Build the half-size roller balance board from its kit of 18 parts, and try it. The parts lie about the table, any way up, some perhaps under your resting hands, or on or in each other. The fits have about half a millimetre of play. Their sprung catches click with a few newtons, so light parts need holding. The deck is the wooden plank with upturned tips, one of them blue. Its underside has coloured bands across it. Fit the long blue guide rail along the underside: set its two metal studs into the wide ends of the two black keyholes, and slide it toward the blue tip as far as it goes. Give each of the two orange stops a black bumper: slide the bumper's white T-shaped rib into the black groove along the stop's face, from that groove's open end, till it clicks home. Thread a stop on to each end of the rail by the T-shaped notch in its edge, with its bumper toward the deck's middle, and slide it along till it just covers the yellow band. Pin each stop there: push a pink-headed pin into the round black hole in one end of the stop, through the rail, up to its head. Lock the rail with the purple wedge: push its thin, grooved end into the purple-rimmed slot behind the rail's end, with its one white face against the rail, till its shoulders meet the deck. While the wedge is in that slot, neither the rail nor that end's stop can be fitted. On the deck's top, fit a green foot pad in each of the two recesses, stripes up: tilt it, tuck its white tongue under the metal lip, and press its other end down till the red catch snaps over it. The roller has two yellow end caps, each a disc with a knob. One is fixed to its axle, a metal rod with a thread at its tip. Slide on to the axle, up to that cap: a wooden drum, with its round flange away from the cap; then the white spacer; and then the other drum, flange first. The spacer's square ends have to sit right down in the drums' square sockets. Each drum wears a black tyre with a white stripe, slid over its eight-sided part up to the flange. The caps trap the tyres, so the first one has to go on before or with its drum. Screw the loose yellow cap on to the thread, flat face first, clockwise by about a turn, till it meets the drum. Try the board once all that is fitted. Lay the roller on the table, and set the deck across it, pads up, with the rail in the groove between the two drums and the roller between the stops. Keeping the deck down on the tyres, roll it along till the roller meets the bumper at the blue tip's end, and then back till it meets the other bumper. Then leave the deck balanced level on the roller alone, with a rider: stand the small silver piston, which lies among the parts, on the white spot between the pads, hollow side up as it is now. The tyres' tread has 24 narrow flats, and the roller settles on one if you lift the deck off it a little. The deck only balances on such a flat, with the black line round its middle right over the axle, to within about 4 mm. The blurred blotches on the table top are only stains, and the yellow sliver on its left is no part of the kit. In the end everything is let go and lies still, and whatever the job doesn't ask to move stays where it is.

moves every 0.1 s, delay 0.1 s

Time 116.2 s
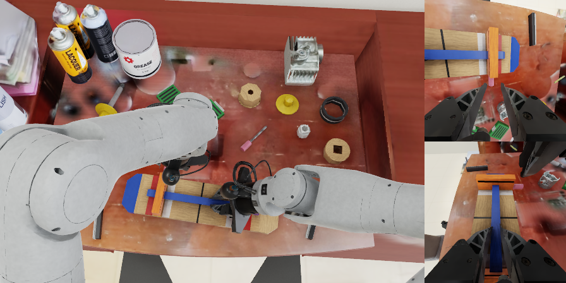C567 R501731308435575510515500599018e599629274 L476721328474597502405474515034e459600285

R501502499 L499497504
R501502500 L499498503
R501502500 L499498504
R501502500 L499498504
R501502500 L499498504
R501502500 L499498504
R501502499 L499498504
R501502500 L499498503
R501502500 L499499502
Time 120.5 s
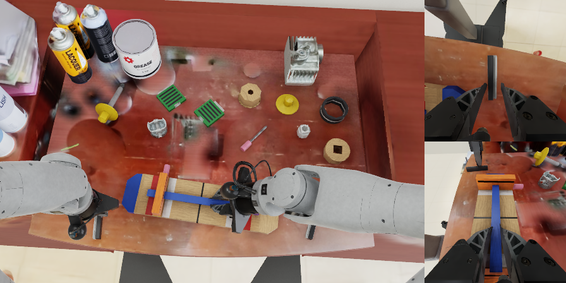C567 R501731308435575510515500599018e599629274 L433737302500600500400500497034e420598274

R501502500 L500505501
R501502500 L499504501
R501502500 L499503500500501500466
R501502499 L500502500500501500466
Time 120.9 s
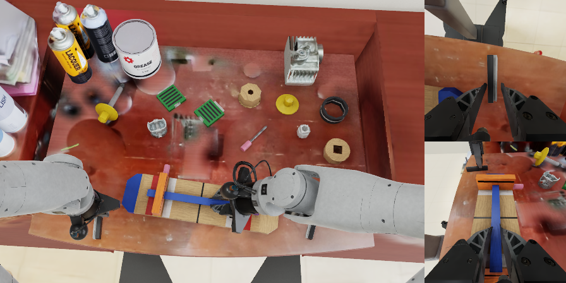C567 R501731308435575510515500599018e599629274 L433739302500600500400500497027e420599275

R501502500 L500501501500500500481
R501502500 L500501501500500500484
R501502499 L500501501500500500484
R501502500 L500501501500500500484
R501502500 L500495500
R501502499 L500489500
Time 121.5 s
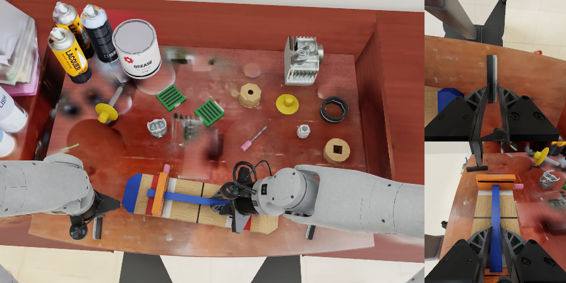C567 R501731308435575510515500599018e599629274 L433739302500600499400500498018e420599275

R501502500 L500485501
R501502500 L500486502
R501502499 L500492502
R501502500 L499498501
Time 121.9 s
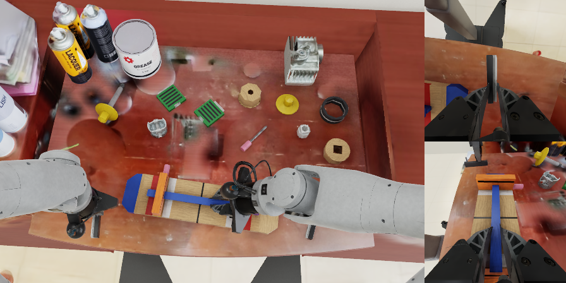C567 R501731308435575510515500599018e599629274 L433734302500600499400500498018e420596272

R501502500
R501502499
R501502500
R501502500
R501502499
R501502500
R501502500
R501502499
R501502500
R501502500
R501502500
R501502500 L501499505500501501490e501501502
R501502500 L502498521501502502490e505504508
R501502499 L507496541501504504490e509508517
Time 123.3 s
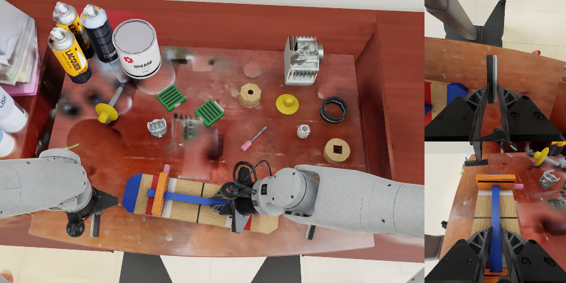C567 R501731308435575510515500599018e599629274 L433733305499600500400499499018e421597274

R501502499 L516493556501506505490e513513523
R501502500 L530491564501507503490e516517527
R501502500 L542490562501506500490e517520528
R501502500 L550490556501506498490e517522526
